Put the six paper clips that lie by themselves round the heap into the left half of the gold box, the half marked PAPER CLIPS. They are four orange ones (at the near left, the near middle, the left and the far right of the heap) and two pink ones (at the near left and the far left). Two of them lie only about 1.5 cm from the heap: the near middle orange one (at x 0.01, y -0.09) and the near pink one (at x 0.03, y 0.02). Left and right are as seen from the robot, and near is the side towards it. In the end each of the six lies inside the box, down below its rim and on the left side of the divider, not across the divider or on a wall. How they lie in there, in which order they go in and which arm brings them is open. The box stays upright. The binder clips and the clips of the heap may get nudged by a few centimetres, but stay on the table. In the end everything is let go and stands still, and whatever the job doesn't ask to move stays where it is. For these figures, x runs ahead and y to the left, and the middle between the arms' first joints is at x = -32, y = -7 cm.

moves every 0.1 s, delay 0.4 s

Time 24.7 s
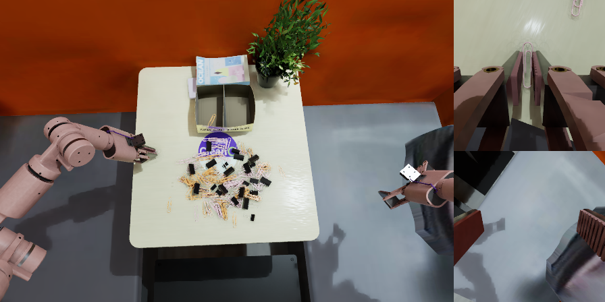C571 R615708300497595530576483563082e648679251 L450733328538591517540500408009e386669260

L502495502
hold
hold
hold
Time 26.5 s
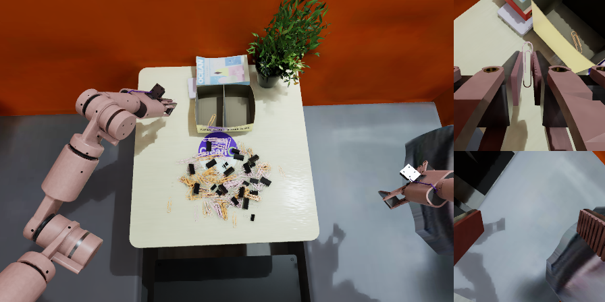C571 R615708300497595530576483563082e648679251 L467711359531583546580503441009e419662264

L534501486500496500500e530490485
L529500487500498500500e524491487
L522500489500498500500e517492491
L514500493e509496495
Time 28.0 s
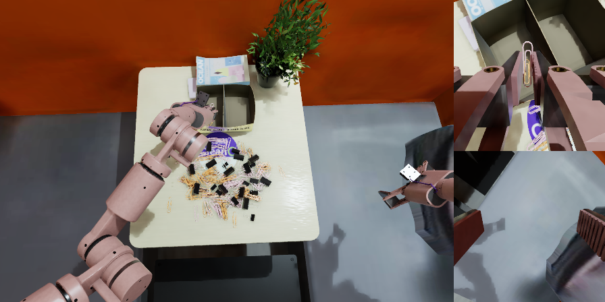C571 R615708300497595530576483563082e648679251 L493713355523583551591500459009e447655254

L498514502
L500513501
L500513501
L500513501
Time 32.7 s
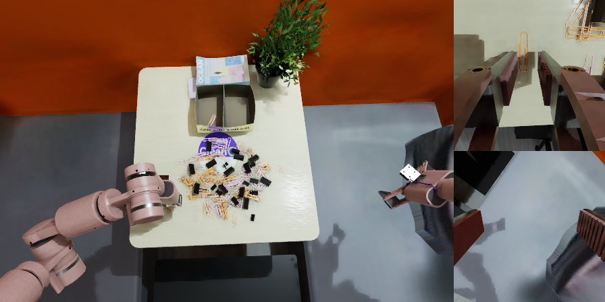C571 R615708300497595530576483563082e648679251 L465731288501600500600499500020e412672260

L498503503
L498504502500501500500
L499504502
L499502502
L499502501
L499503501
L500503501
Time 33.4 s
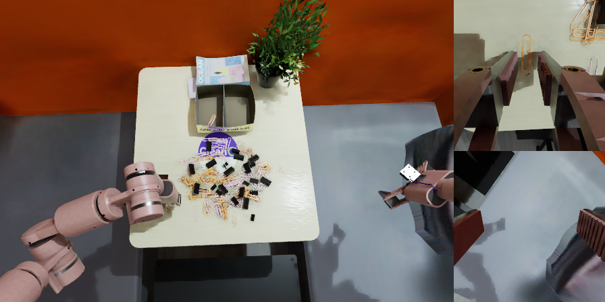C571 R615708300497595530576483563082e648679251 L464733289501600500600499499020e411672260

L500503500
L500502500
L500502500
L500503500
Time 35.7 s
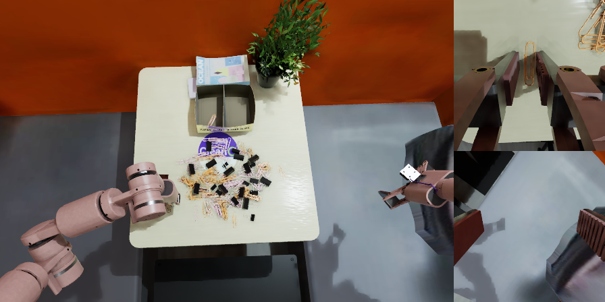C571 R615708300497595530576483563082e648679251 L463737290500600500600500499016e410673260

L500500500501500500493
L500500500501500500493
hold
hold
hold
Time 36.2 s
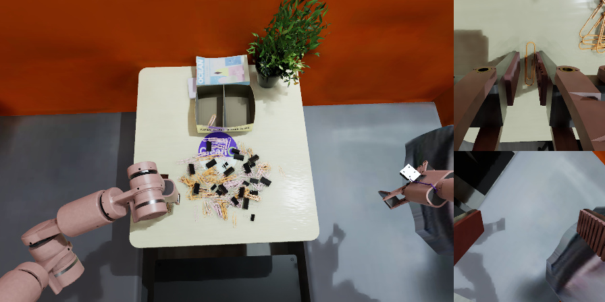C571 R615708300497595530576483563082e648679251 L463737290500600500600500499016e411673260

hold
L500499500506500499500
L500499500512500499500
L499500498513501500500
L499500497513501500500
L499500497513500499500e497521481
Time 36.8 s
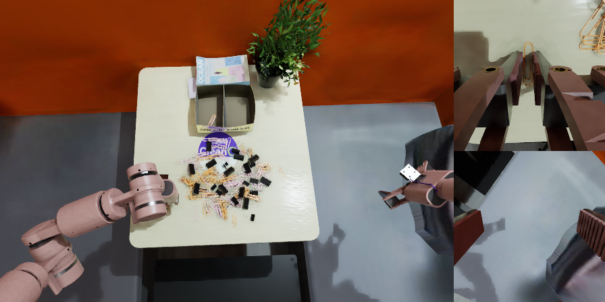C571 R615708300497595530576483563082e648679251 L463736290500600503600500499010e410674259

L499500497513500499500e500523477
L500500495512500499500
L500500496513500500500
L500496498507500500500e505514482
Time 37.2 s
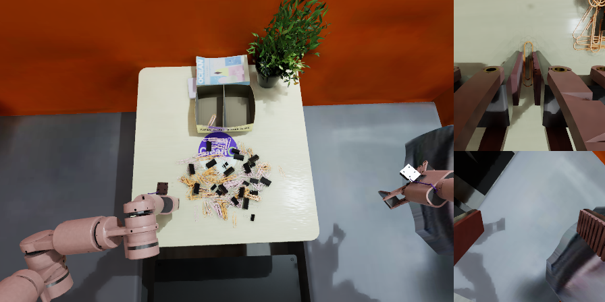C571 R615708300497595530576483563082e648679251 L464736291501597523600500498009e407680255

L500492498e511512484
L502483500
L503476503
L505472508
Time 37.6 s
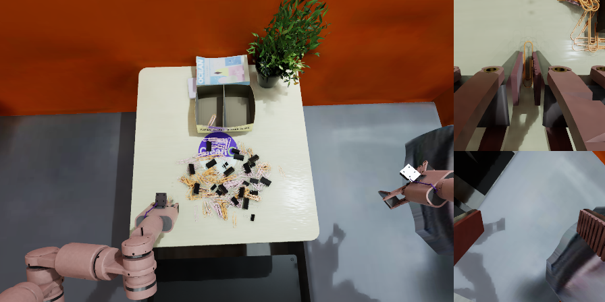C571 R615708300497595530576483563082e648679251 L463735290501591541600500498009e406687248

L506471512e523493503
L504483508e516498498
L503497501
L501500500
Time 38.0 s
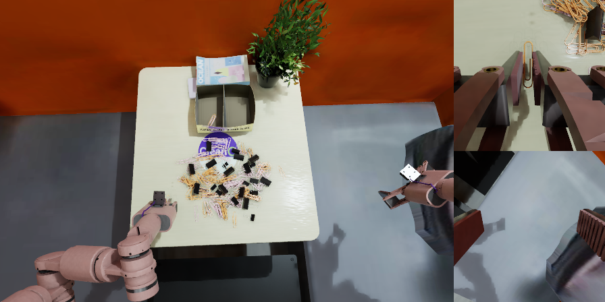C571 R615708300497595530576483563082e648679251 L464728290501592540600500498009e411688246

hold
hold
L501498504e501499501
L506494516502501500500e504496504
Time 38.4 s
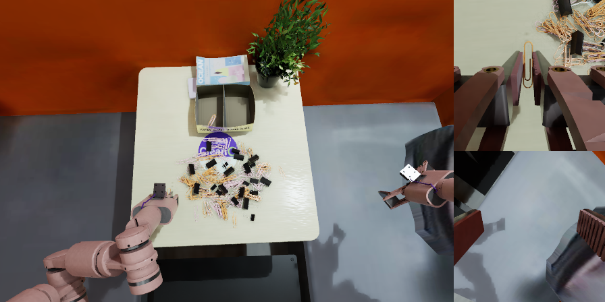C571 R615708300497595530576483563082e648679251 L465722293501591541600499498009e417686247

L512489532504502499500e509492506
L515485546505502499500e513488508
L516482555505503499500e516484510
L517480561505504498500e518482510
L516480563505505498500e521480509
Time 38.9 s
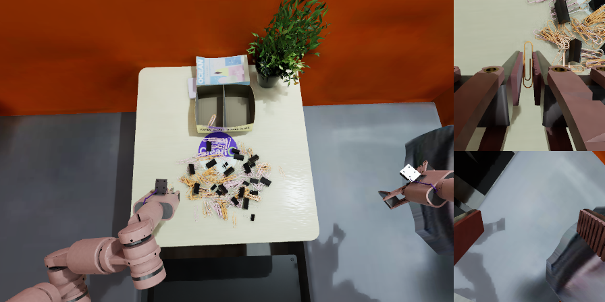C571 R615708300497595530576483563082e648679251 L466721298501591542600500497009e418685248

L515482559505507499500e522478508
L515487553504508500500e522477507
L517492545502510500500e523476505
L520496534501511499500e523477503
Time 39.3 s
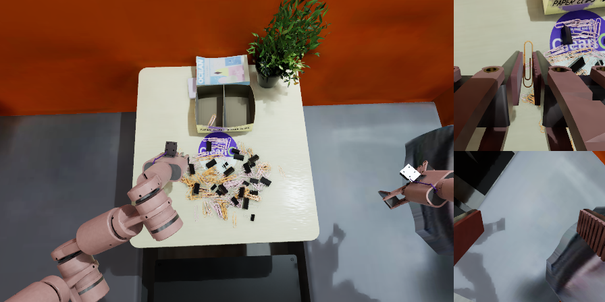C571 R615708300497595530576483563082e648679251 L473713323506587549599499490009e425678252

L523500524501511499500e520479500
L524504515501511500500e518481499
L523505508500510499500e515485498
L519505503500508499500e511488498
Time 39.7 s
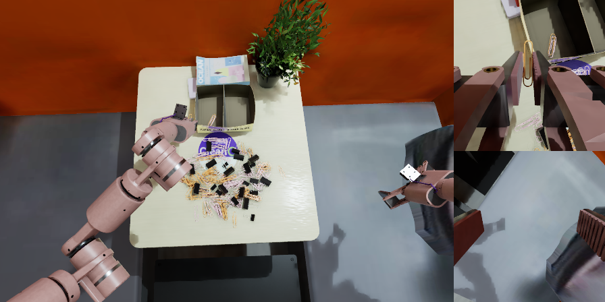C571 R615708300497595530576483563082e648679251 L478709344512584552597500477009e433669255

L512502500500505500500e506494499
L504501499e502497500
L500499501
hold
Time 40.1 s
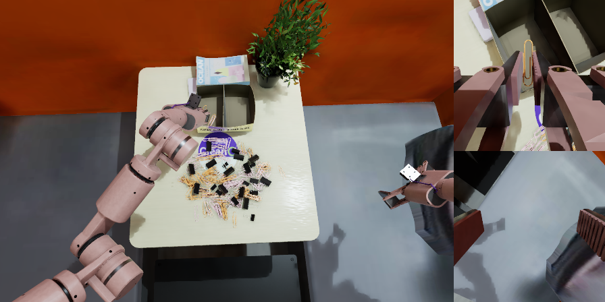C571 R615708300497595530576483563082e648679251 L488710352522584550592499461009e441661255

hold
hold
hold
L502505502
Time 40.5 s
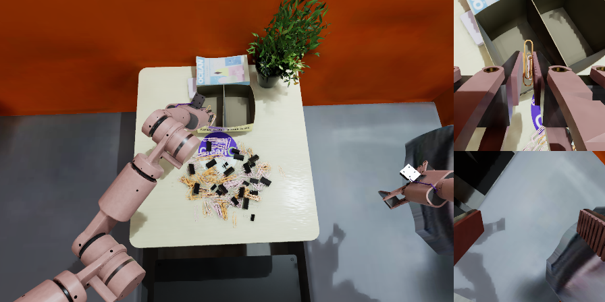C571 R615708300497595530576483563082e648679251 L491711353524583549590499457009e443659255

L503511505
L502512506
L501506503
L501507503e492501506
L502511504e491501507
L500512505
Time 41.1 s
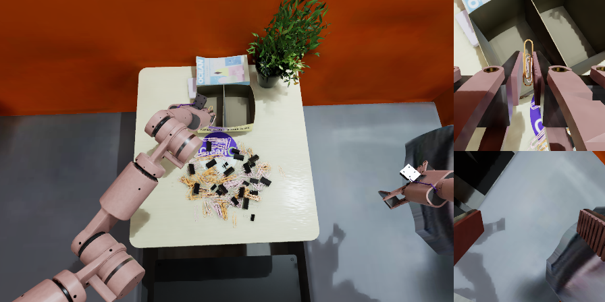C571 R615708300497595530576483563082e648679251 L492714354525583549590499456009e442658256

L500507502
L500507502
L501512503
L501514502e495500504
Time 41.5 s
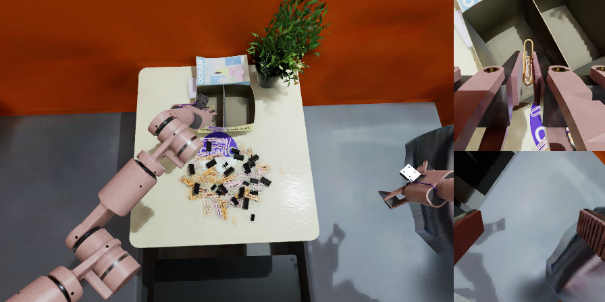C571 R615708300497595530576483563082e648679251 L493718356525583549590499456009e440657258

L501507501e494501504
L498508501
L500512501
L500510500
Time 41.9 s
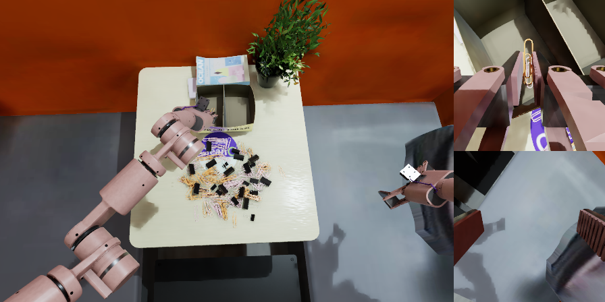C571 R615708300497595530576483563082e648679251 L493722356525583549590499456009e440656259

L500506500
L500505500
L500503500500500500506
L500501500500500500506
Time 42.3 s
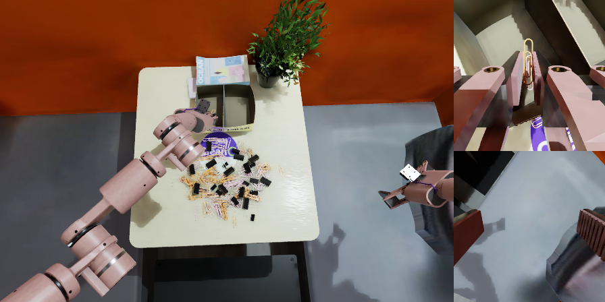C571 R615708300497595530576483563082e648679251 L493727357524583549590499456009e439656260

hold
hold
hold
hold
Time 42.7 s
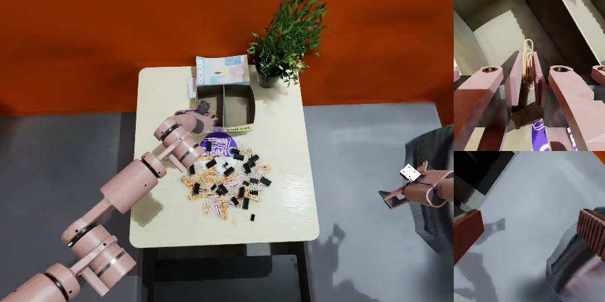C571 R615708300497595530576483563082e648679251 L493728357524583549590500456012e439655260

L499490499
L499480499
L499475496
L497473493e490510502
L496477491500500499507e488511501
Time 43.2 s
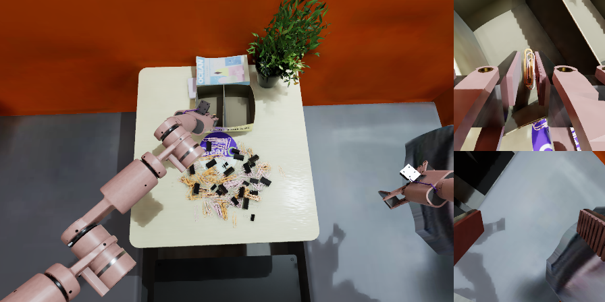C571 R615708300497595530576483563082e648679251 L493728357524583549590499456014e439656260

L494481489501500500507
L497490493500500500505
L500499498
hold
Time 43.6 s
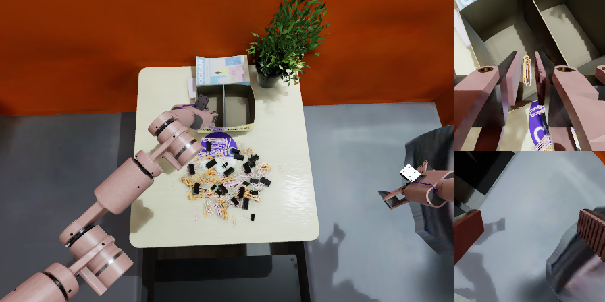C571 R615708300497595530576483563082e648679251 L493716355525583550590499456015e437658260

hold
hold
L500500498e500501500
L502501492498497499500e499502499
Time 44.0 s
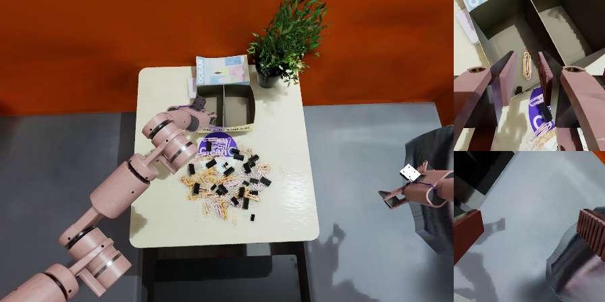C571 R615708300497595530576483563082e648679251 L492713352525583550590499457021e435661259

L504504484494495497500e499502500
L505505476492494496500e497503500
L505506469491491496500e496505500
L505509462489491497500e496505500
L505511455487491498500e497505500
L503512449486490499500e497505499
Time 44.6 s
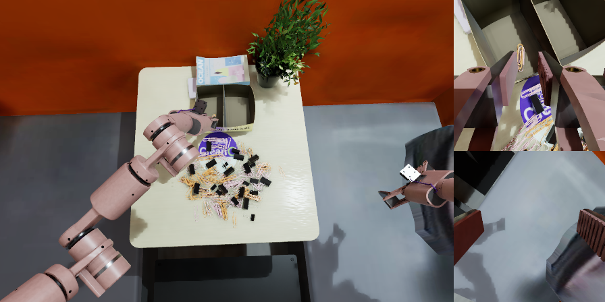C571 R615708300497595530576483563082e648679251 L493714347525585546592493462021e435662259

L500512445486490501500e496507499
L496513442486490503500e496507499
L492513441487491504500e495508498
L488512442488492506500e495508498
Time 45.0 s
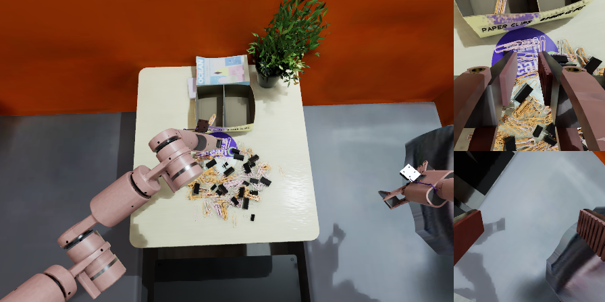C571 R615708300497595530576483563082e648679251 L495717332524590535596484476021e433664259

L484511446489493507500e496507498
L483509452491494507500e496507498
L483507458493495507500e497506498
L483505466495496507500e498504498
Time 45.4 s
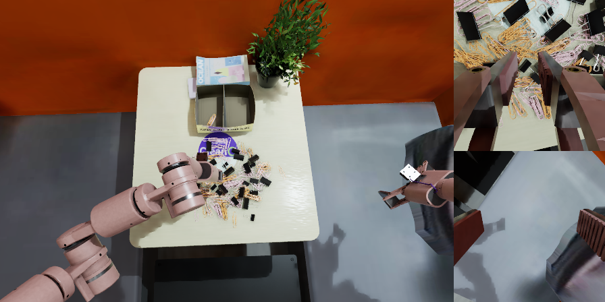C571 R615708300497595530576483563082e648679251 L495723306518597517598483496021e431667258

L487504476497497506500e498503499
L493502487498499503500e499502499
L497501496e499501500
hold
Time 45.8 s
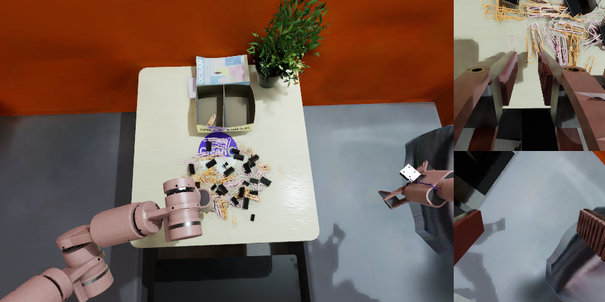C571 R615708300497595530576483563082e648679251 L487727282505600503599495510021e430670257

hold
hold
hold
L497502504
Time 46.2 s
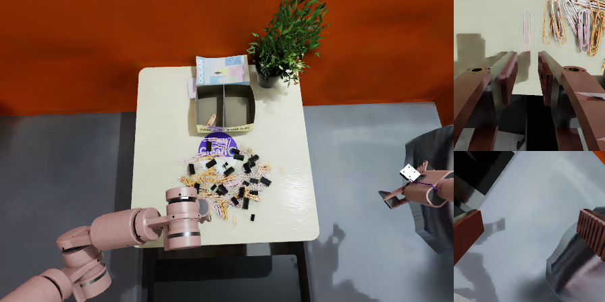C571 R615708300497595530576483563082e648679251 L485728277501600500599499511021e429671257

L493504509
L492504510
L492506509
L493508508
L496505505
L497505503
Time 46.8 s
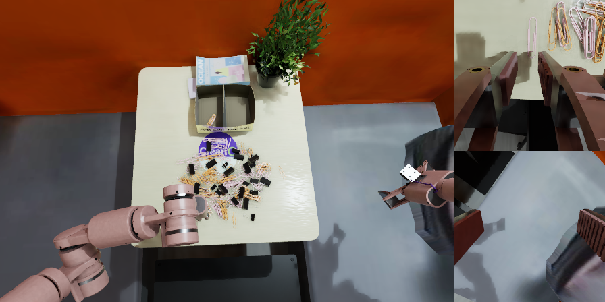C571 R615708300497595530576483563082e648679251 L482729279500600500599500511021e428671258

L497509503
L498511502e499507495
L499511501e500508494
L500508499
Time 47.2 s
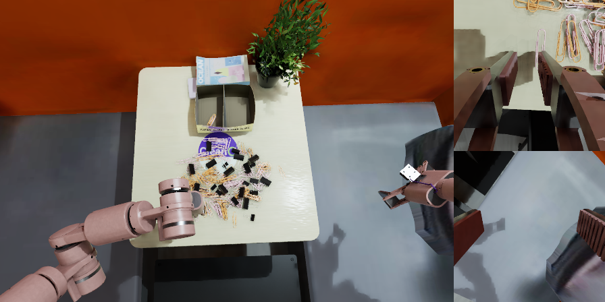C571 R615708300497595530576483563082e648679251 L480731281500600500599500511021e425671258

L500504500
L500503500
L498502500
L498500500
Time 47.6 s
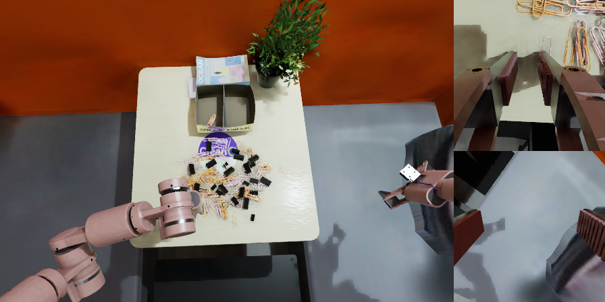C571 R615708300497595530576483563082e648679251 L479736282500600500599500512021e425673257

L496500501
L493500502
L492500502
L494500501
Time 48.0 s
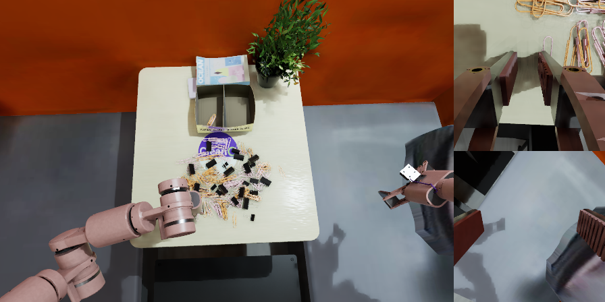C571 R615708300497595530576483563082e648679251 L479736282501600500599499512021e424674256

L498498500
L500496500
L509492502
L517488504
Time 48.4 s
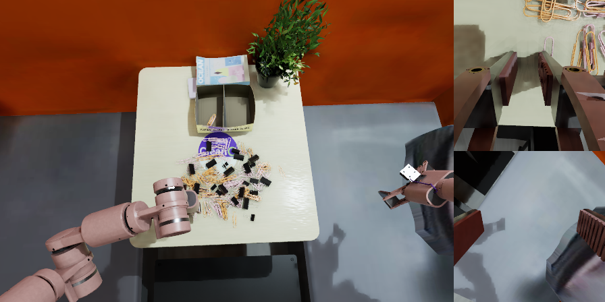C571 R615708300497595530576483563082e648679251 L477736283501600500599499512021e423674257

L511492503
L503498501
hold
hold
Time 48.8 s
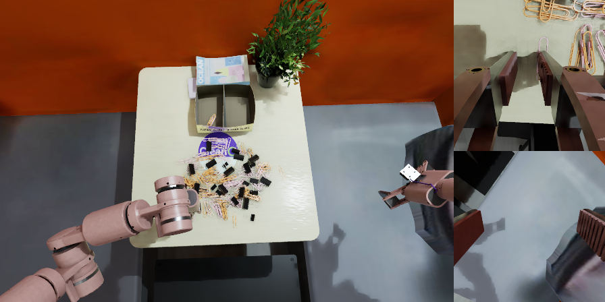C571 R615708300497595530576483563082e648679251 L478734283500600500599500512021e424673257

hold
L501501500
L502503500
L501503500500501500500
L501503500
L501503500
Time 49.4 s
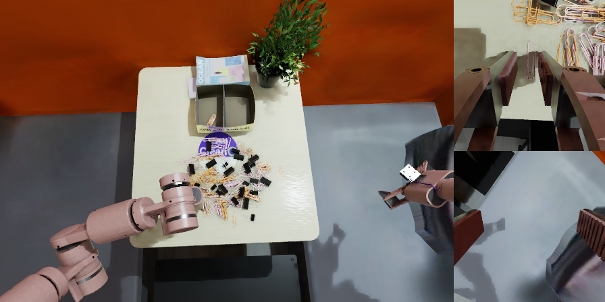C571 R615708300497595530576483563082e648679251 L480733284500600500599500512021e426671258

hold
L501502500
L501502500
L500502500
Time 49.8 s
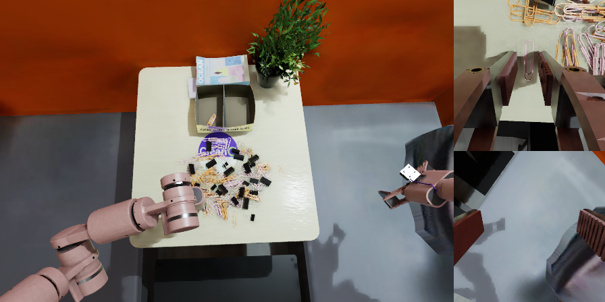C571 R615708300497595530576483563082e648679251 L481734284500600500599500511021e426671258

L500502500
L500503500
L500503500
L500502500
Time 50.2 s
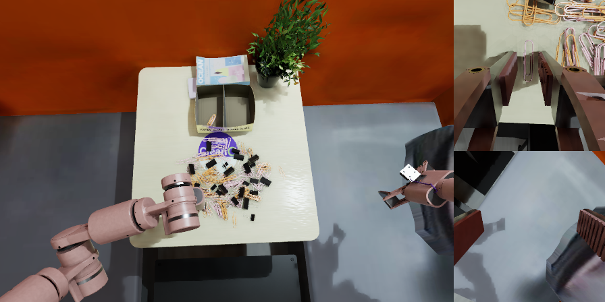C571 R615708300497595530576483563082e648679251 L481735284500600500599500511021e426672257

L501502500
L501503500
L500503500
hold
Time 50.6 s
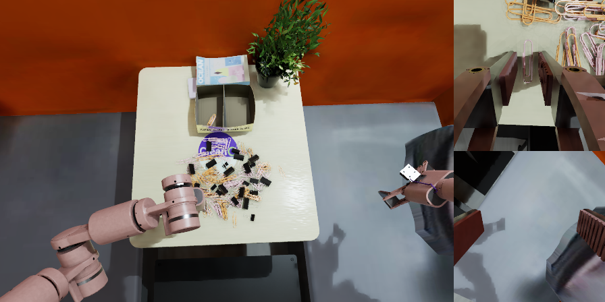C571 R615708300497595530576483563082e648679251 L481736284501600500599499511021e426672257

hold
hold
hold
hold
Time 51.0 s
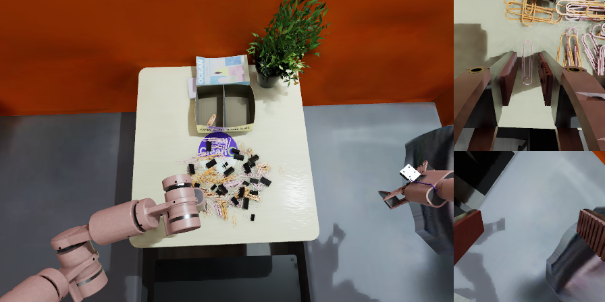C571 R615708300497595530576483563082e648679251 L481737284501600500599500511021e426672257

hold
hold
L500500500500500500493
L500500500500500500493
L500500500500500500495
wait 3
L501500500500500500492
L501500500500500500492
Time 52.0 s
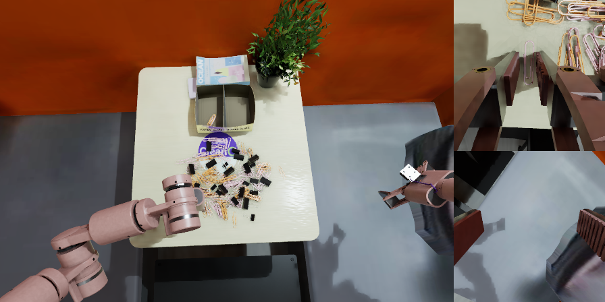C571 R615708300497595530576483563082e648679251 L481737284500600500599500511017e426672257

hold
L499502498
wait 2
L501500500506500501500
L501499500512500501500
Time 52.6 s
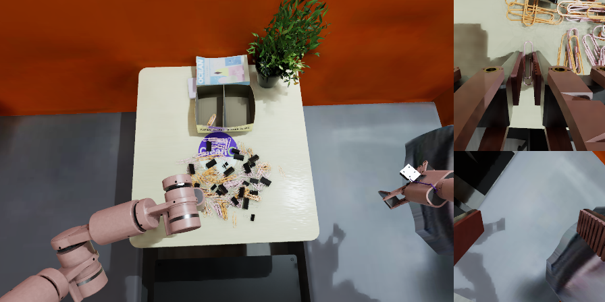C571 R615708300497595530576483563082e648679251 L481737284500600500599500512009e426673257

L500500498513501501500
L499500498513501501500e501520482
L500500498513501501500e503522478
L501501495513500501500
L500500496513500501500
L500500497513501501500
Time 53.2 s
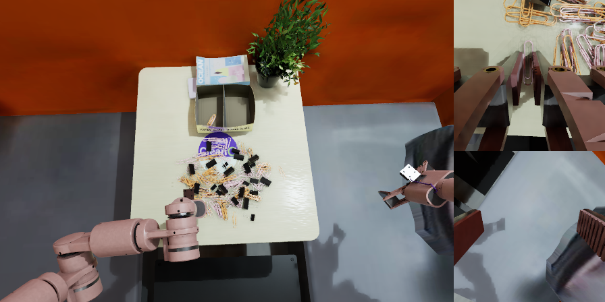C571 R615708300497595530576483563082e648679251 L482736284499599514599499511009e425676255

L500496498507501500500e505514480
L501493497
L501484501
L502475504e515496496
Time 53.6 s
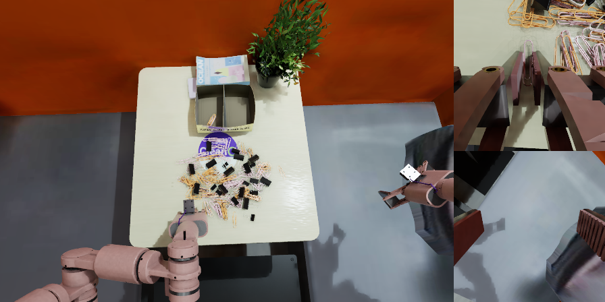C571 R615708300497595530576483563082e648679251 L481735284496593538599500511009e427683247

L503473509e518494497
L504474511
L503484508
L502496502
